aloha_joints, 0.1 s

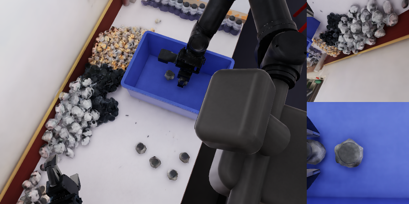R joints 95 -117 -32 -107 -122 11 -30, 246 -350 25, 5 1 -100, 0 -100 -1, 54. L joints -28 70 -46 -107 168 18 23, 472 184 303, 50 -72 -48, 49 -23 84, 105. Camera 166 212 1195, 13 -33 -93, -93 -37 0
[-0.483, 1.214, -0.802, -1.868, 2.932, 0.319, 0.393, 0.99, 1.662, -2.035, -0.567, -1.863, -2.122, 0.191, -0.520, 0.50]

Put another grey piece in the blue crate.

[-0.483, 1.214, -0.802, -1.868, 2.932, 0.319, 0.393, 0.99, 1.520, -1.915, -0.557, -1.975, -2.116, 0.308, -0.594, 0.51]
